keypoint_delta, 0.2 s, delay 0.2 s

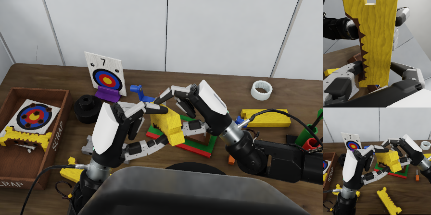R 1 515 378, -98 11 -18, -20 -78 59, 42, tips -5 109 185, -5 171 180, -14 122 115, -33 124 111, -52 128 109. L 4 474 325, 99 -6 16, -12 -91 41, 47, tips 10 109 183, 8 174 178, 17 123 114, 36 124 110, 55 128 108. Camera 815, 0 79 61, 100 0 0

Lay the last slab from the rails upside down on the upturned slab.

R500499500496487511503514490i500501500m500500500r500500500 L500500500497481508503519492t500493501i500505501
